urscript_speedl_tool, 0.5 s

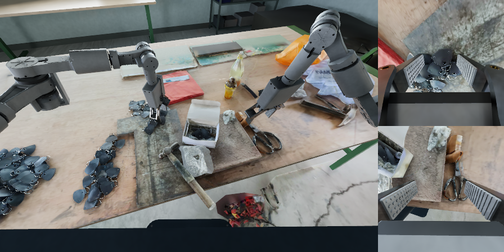R 262 467 424, -7 98 16, 92 0 38, 81. L -132 562 536, 3 100 9, -30 10 -95, 64. Base. Head 0 50. Camera 621, 0 77 64, 100 0 0

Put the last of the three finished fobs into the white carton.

speedl(in_tool([0.000, 0.000, 0.000, 0.00, 0.00, 0.00]), a=5) # right
rq_move(0) # right
speedl(in_tool([0.000, 0.001, 0.015, 0.00, 0.00, 0.03]), a=5) # left
rq_move(47) # left
set_base([0.000, 0.000, 0.000])
set_head([0.00, 0.00])
